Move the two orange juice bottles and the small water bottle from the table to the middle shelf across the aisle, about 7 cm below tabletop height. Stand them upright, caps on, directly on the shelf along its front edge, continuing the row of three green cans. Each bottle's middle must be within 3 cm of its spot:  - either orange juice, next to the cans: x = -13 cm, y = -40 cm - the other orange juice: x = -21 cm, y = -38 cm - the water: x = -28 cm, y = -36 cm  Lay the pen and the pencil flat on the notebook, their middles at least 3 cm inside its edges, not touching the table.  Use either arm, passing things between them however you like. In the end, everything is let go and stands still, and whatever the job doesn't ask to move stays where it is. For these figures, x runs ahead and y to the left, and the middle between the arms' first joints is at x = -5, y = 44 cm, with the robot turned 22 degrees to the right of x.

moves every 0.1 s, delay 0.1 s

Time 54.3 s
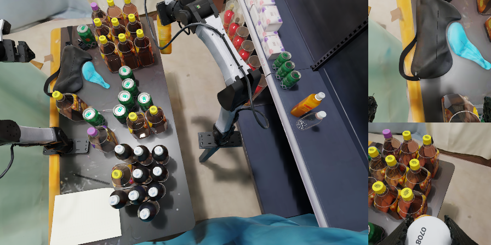C571 R484635408455556569586506551029 L352649360496588548600501507094

R572466533520515506490
R573466531520516505490
R574468528520516504490
R576469525521517503490
R579471521520518501490
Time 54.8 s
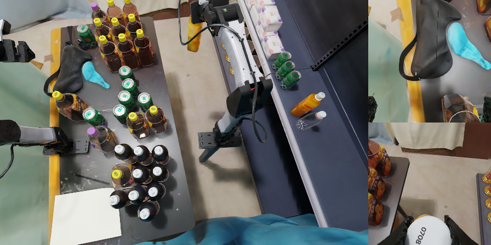C571 R517640416477557579596504526029 L352649360496588548600501507094

R581472518520518499490
R582473514520519498490
R584475511520520496490
R586477506519521495490
R587477503519522493490
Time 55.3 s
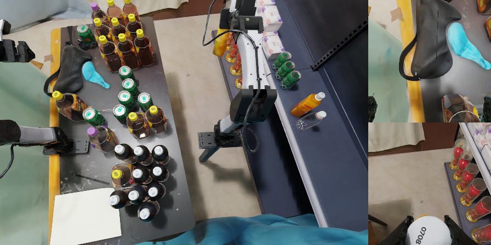C571 R551648415501558581600502498029 L352649360496588548600501507094

R588478499518523492490
R588479495517523491490
R588480490516523490490
R588481486515523489490
R587482481514523488490
